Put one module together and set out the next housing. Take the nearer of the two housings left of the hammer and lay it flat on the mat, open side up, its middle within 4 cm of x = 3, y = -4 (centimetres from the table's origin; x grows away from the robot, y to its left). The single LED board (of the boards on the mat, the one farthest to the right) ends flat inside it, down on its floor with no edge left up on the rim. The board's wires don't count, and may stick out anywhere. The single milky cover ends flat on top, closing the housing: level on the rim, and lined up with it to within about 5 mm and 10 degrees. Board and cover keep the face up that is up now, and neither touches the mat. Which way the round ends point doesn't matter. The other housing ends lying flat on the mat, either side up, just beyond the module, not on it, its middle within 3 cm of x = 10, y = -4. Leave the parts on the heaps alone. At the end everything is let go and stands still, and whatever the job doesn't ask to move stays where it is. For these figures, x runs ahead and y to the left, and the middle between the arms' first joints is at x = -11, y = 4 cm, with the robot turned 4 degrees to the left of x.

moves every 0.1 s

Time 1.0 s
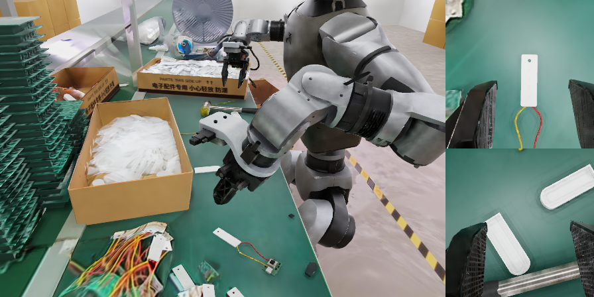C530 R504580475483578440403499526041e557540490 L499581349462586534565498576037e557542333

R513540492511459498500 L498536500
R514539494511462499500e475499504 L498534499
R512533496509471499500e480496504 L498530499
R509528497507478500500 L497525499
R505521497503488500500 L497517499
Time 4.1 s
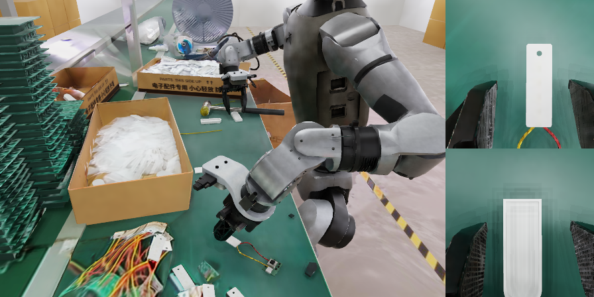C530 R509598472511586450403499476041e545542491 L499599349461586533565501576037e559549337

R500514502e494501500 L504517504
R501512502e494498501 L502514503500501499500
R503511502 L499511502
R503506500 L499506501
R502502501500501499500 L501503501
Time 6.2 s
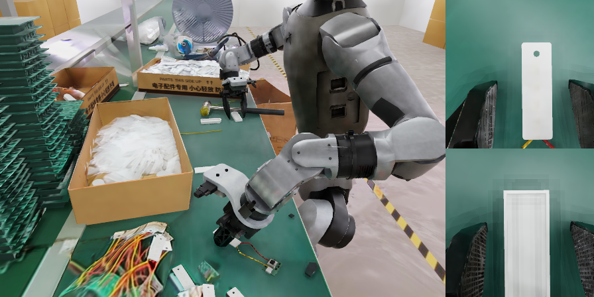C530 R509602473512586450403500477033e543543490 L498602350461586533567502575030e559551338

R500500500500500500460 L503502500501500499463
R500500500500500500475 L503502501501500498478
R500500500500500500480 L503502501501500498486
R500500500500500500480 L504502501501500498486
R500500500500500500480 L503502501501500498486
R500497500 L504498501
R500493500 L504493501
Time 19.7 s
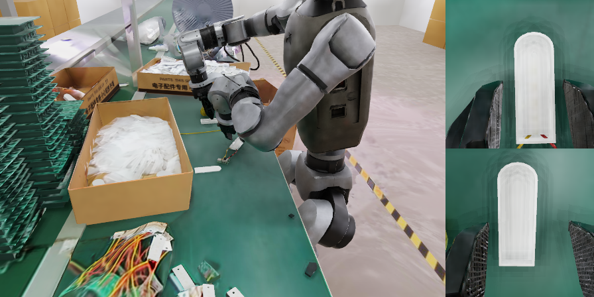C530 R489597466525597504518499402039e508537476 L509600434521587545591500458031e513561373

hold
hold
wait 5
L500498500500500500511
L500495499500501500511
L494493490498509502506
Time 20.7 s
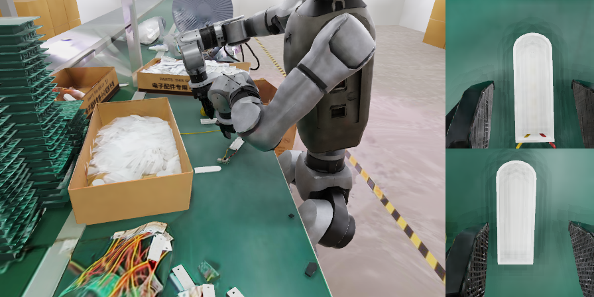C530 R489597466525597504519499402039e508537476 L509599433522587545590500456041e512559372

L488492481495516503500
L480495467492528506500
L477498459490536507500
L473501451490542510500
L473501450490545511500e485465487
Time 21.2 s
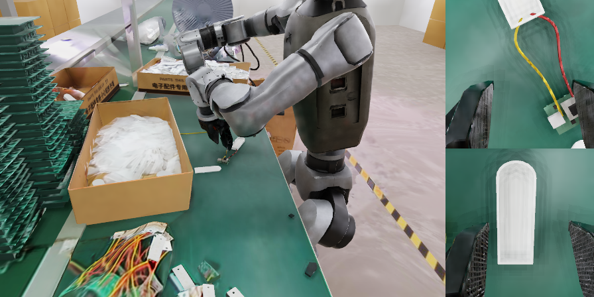C530 R489597466525597504519499402039e508537476 L498596417525594520560501420041e505549367

L474502452492543511500e488468488
L478502456494539510500
L485503469498527506500
L487502479499517505500
L492500490500508503500
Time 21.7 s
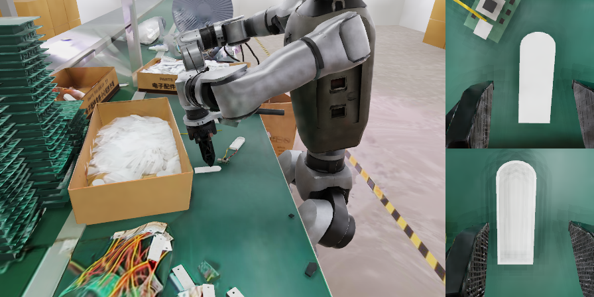C530 R489597466525597504519499402039e508537476 L491597403520598503517500401041e502540363

L494499495500502502500e498492499
L495499497e498492500
L497499498
L498499499
L497498499
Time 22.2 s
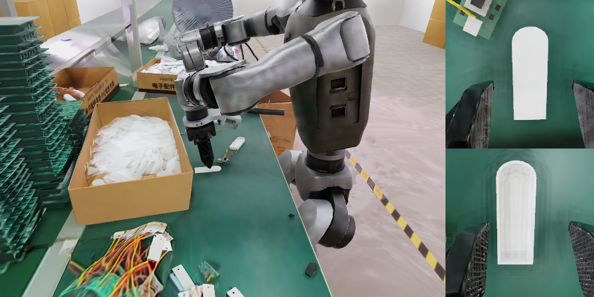C530 R489597466525597504519499402039e508537476 L491598402519598502515499401041e502539363

L496498499
L496497499
L496498499
L496498499
L496498499
L496498499
L496497499
L497498500
L498498500
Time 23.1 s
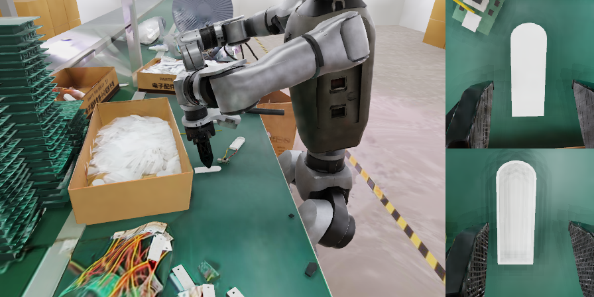C530 R489597466525597504519499402039e508537476 L490597402519598503516500401041e502539363

L498499500
L498499500
L498499500
L498499501
L498499501
L498499500
L498499501
L499499501
L499499501
L499499501
L499498501
L502503502
L506507502500501500500
L508513503
L509516502
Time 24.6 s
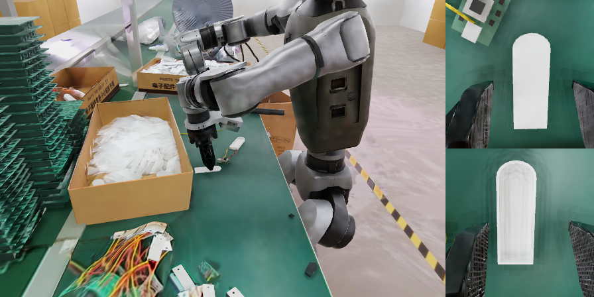C530 R489597466525597504519499402039e508537476 L492600402519598503516500401041e502540363

L505515501
L501513499
L498507499
L498503499e498496501
L499503499e498496501
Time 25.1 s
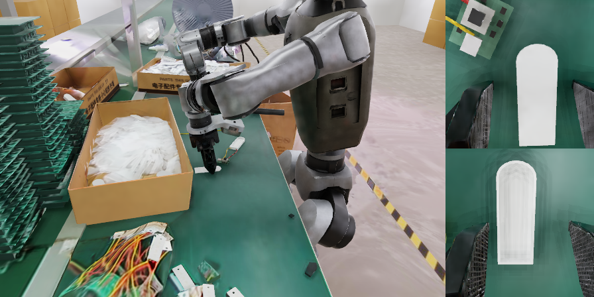C530 R489597466525597504519499402039e508537476 L492602403518598503513501401041e502541364

L500503498
L501503498
L501503498
L500503498
L500504497
L500504497
L500503498
L500503498
L501503498
L501503498
L500503498
L500504497
L500504497499498500460
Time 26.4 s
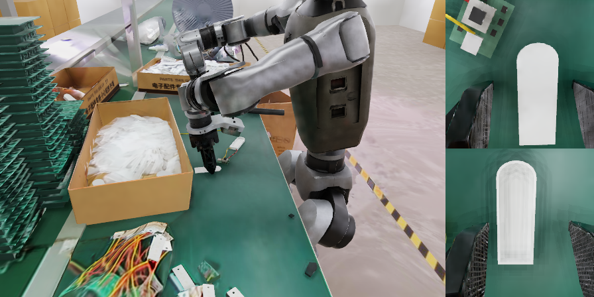C530 R489597466525597504519499402039e508537476 L492602403519598503514501401041e502540364

L500503498499498500460
L501503496498499500473
L501503495498499500480
L501503495498499500480
L501503495498499499480
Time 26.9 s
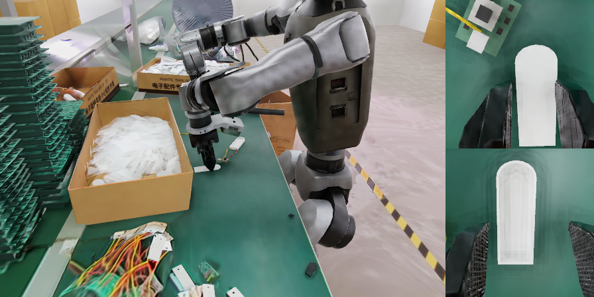C530 R489597466525597504519499402039e508537476 L492602404518598505515502401021e502540364

L501498496
L501493496
L502487504499493500490
L503482515501488500490
L506484530501476500490
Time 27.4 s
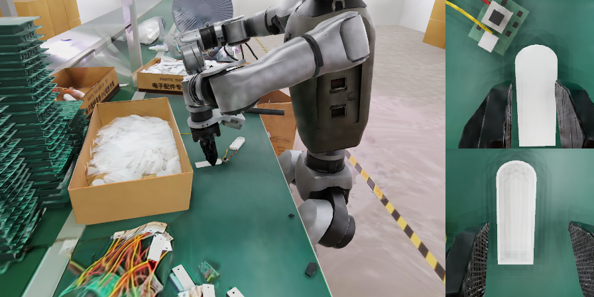C530 R489597466525597504519499402039e508537476 L493599405518598504525500403021e502539365

L509487540500466500490
L511492550501458500490
L511496552500452500490
L510499550500453500490e502511546
L507500545500454500490e507510548
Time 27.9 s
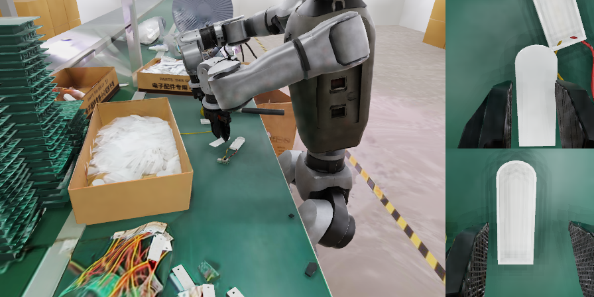C530 R489597466525597504519499402039e508537476 L499596428512598515575501433021e502543379

L502501530498463500490
L499500521499472501490
L497501509499484501490
L498501504500493500490
hold
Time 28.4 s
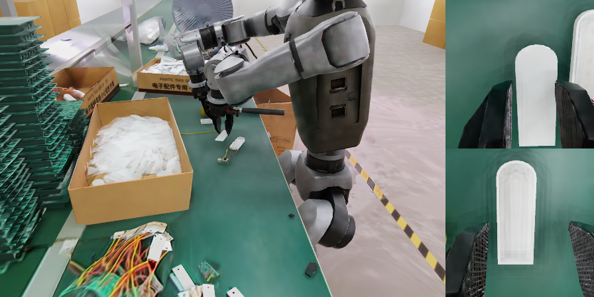C530 R489597466525597504519499402039e508537476 L500596435507599516591500459021e504545389

hold
hold
L501500502
hold
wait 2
R501504501500500499496 L503501500
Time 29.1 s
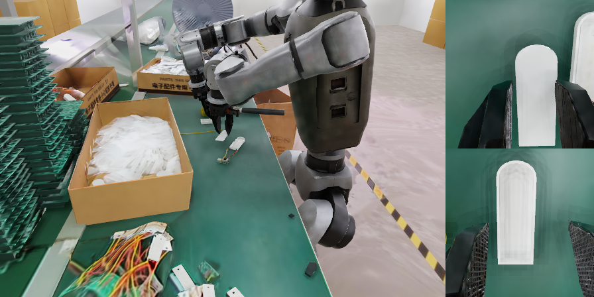C530 R489597466525597504519499402038e508537476 L500596435507598516591500459021e504545389

R503507502500501498500 L507501499
R503510505 L513501500500502501490
R503513506500502499500 L517501500500503501490
R502513505 L519503499500503501490
R501510503 L519505499500503501490
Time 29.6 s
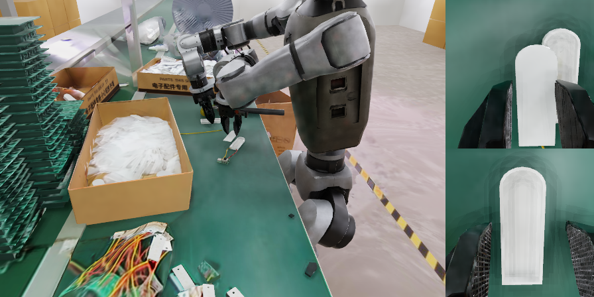C530 R489601467526597503517499402036e507539475 L505596436508598517590500457021e505547389

R500505503 L516508499
R500501503501500500500e498492501 L513510499
R501500502e498490502 L506509499
R502501501 L501508499
R504503499 L499504499
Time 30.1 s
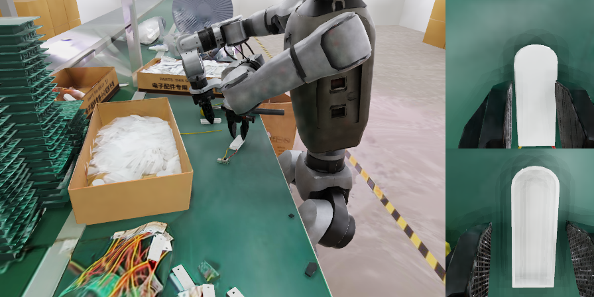C530 R489602468526596505517500401036e506537475 L510600436507598517590501455021e507550390

L499502498
L500500498
hold
hold
hold
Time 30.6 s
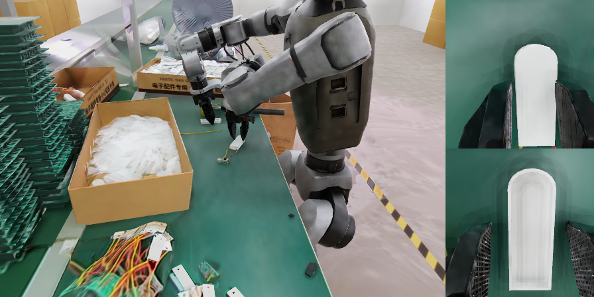C530 R489602468526596504517500401036e507537475 L510600435507598517589501455021e507550389

hold
R500500500500500500464 L500501499499500500516
R500500500501500500464 L499501499499500500516
R500500500501500500479 L499500500499500500513
R500500500500501500479
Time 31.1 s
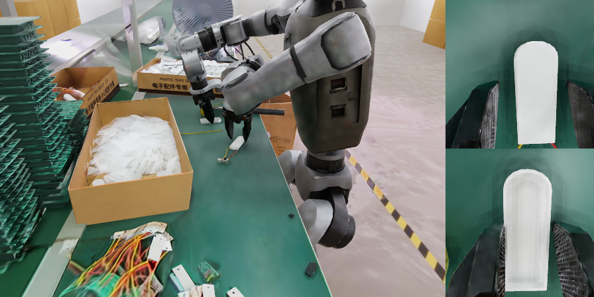C530 R489602468526596505517500401022e507537475 L509600435507598516590501456035e507550389

R500500500500500500479
hold
hold
R500497500 L501497500
R500493500 L501493500
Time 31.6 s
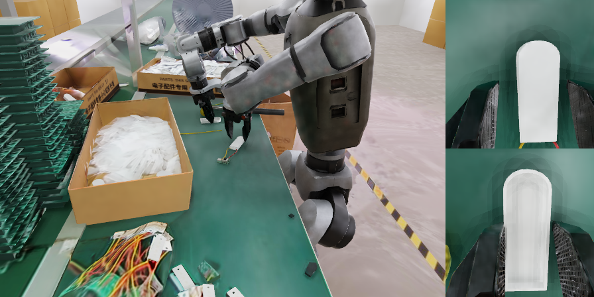C530 R489602468526597505517501401022e507536475 L509600435507599515589501455035e506549389

R501488496499505500490 L501485500
R502485491499510500490 L501479500
R502489483498520500490 L501474493507495496500
R503493477498527499490 L501471485512491493500
R504497472497536499490 L501470476521486491500
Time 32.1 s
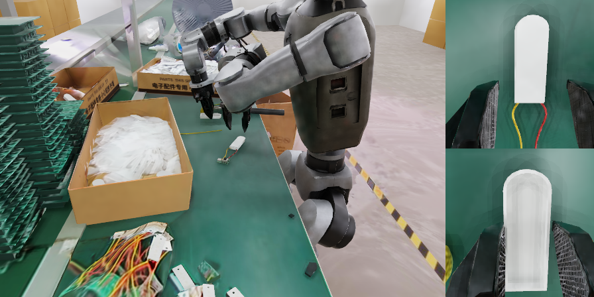C530 R489597464525597500492502400022e509533479 L509590431510597524592500462035e505548382

R504499469497542500490 L502469473526484490500
R505500465498548500490 L500474469529481492500
R505501463498551499490 L498475472531482495500
R503500462498553500490 L497482479526486499500
R502499463498554500490 L494486485520490502500
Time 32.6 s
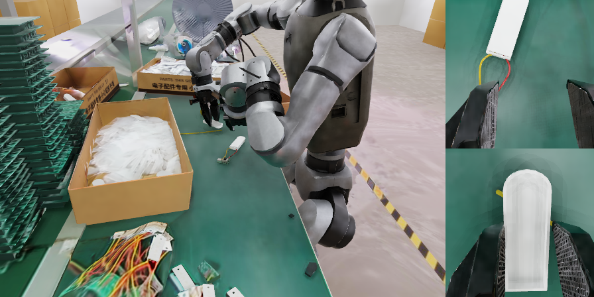C530 R491598451518597483428501431022e515531484 L510583418510578561599496489035e518559357

R501498466499552501490 L495490495511496504500
R502498469499550500490 L497495498505498503500
R502499473500545500490 L500497500
R503501475500541499490
R502504482500533500490
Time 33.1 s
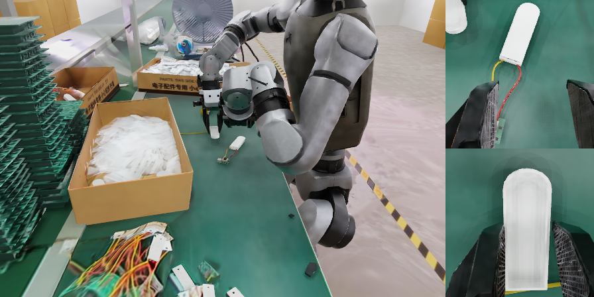C530 R492598439503597475401500488022e514535483 L509581417506574567600500491035e523561354

R502506488500526500490 L502501499
R500507493500515500490 L502501499
R499508496500508500490e503516495 L502501500
R498507498500503501490e503511497 L502501499
R496506499 L502501499
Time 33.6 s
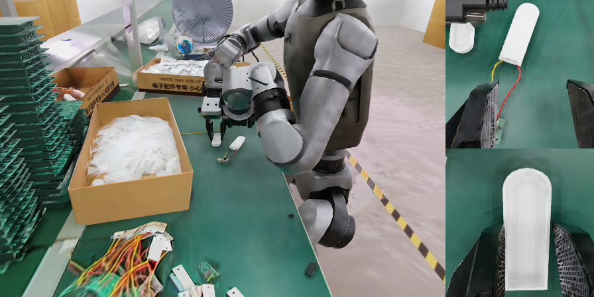C530 R493602436499597476401501511022e514543480 L509581417506574567600500491035e523561354

R496502499 L502501499
R498501498
hold
R500500498
hold
R499500498
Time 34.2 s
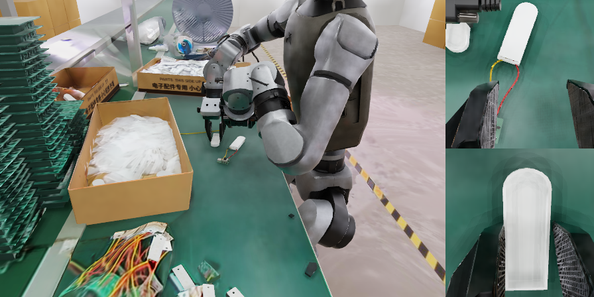C530 R493602436498597476401501512022e514543479 L509581417506574567600500491035e524561353

hold
R500500498
R499500498
R499500498
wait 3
R500500498499500500515
R500500498499500500515
R500500498499500500512
hold
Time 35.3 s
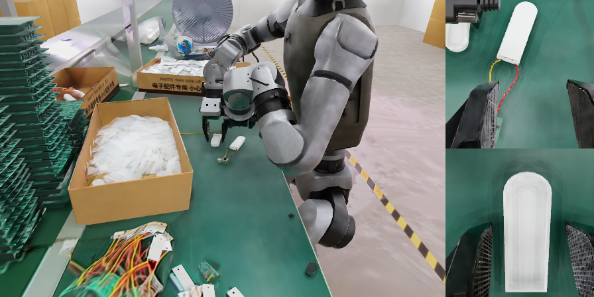C530 R493602436498597476401501511035e514543480 L509581417506574567600500491035e524561353

hold
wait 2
R500496500
R500491500
R501482501499499500500
R501474501
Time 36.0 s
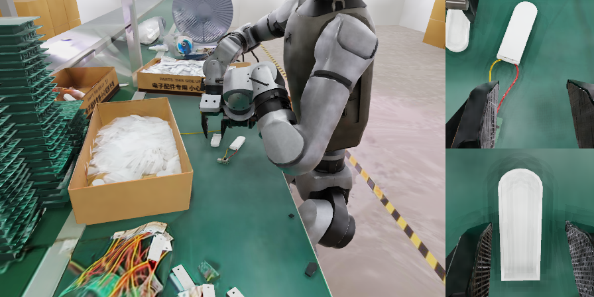C530 R492599436497597476401500512035e516541481 L509581417506574567600500491035e524561353

R506468511488495501500
R510466520479491501500
R512465526469486502500
R509463518461482503500
R503470517466485504500
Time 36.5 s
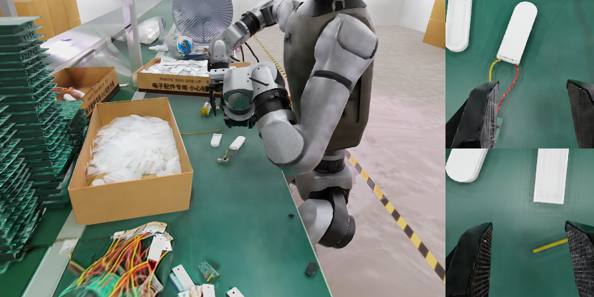C530 R498588449504583445400505500035e531527492 L509581417506574567600500491035e524561353

R499476514472488505500
R498486509484494504500
R498492505493498502500
R498495501
R499497501
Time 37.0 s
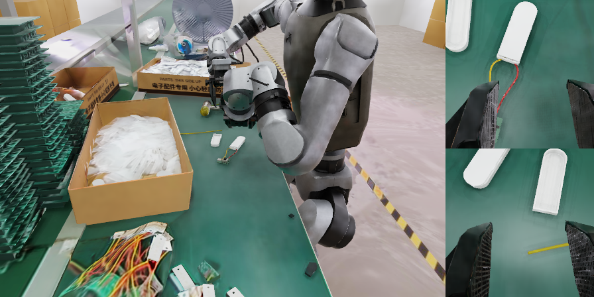C530 R498584451507572431400500490035e534527492 L509581417506574567600500491035e524561353

R498497500
R498497500
R498497500
R498497500
R498497500
R498497501
R498497501
R498498501
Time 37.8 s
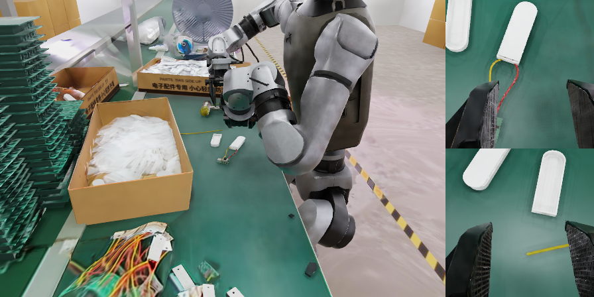C530 R498583451507571430400500490035e534527492 L509581417506574567600500491035e524561353

R499498501
R499499501
R499499501
R499499501
R499499501
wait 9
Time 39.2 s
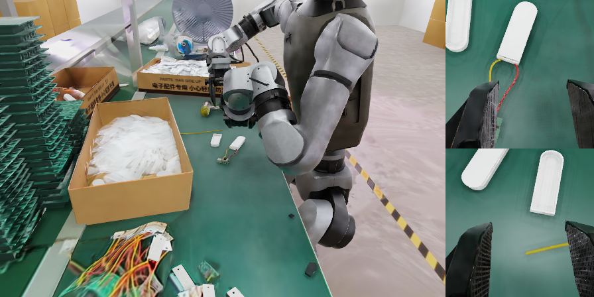C530 R498583451506571430400500491035e534527492 L509581417506574567600500491035e524561353

hold
hold
hold
hold
hold
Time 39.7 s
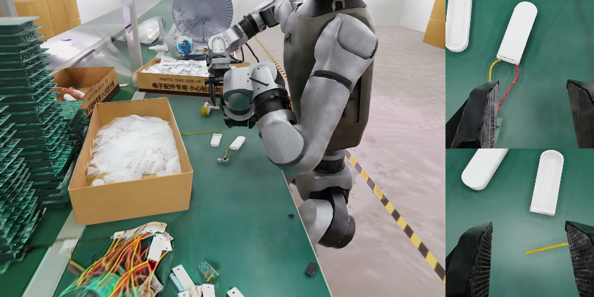C530 R498583451506571430400500491035e534527492 L509581417506574567600500491035e524561353

done
